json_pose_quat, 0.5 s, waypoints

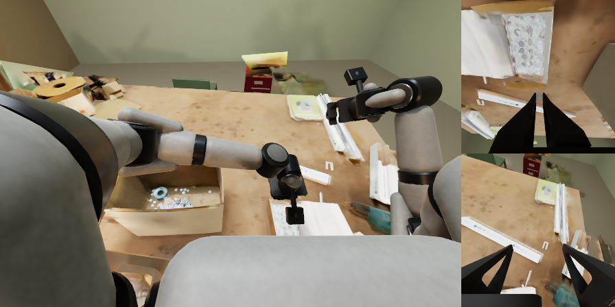R 553 -309 345, 75 -13 -65, 2 -98 21, 89. L 364 -107 147, 17 1 -98, -3 100 0, 11. Base. Camera 62 58 659, 70 0 -72, 0 -100 0
{"right": {"position": [0.553, -0.309, 0.345], "rotation": [0.092, 0.907, 0.051, 0.409], "gripper": 0.089}, "left": {"position": [0.364, -0.107, 0.147], "rotation": [0.087, -0.014, 0.996, 0.003], "gripper": 0.011}, "base": [0.000, 0.000, 0.000]}

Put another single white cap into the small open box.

{"right": {"rotation": [0.087, 0.906, 0.050, 0.411]}, "left": {"position": [0.360, -0.119, 0.097], "rotation": [0.084, -0.015, 0.996, 0.003], "gripper": 0.006}, "base": [0.000, 0.000, -0.001]}
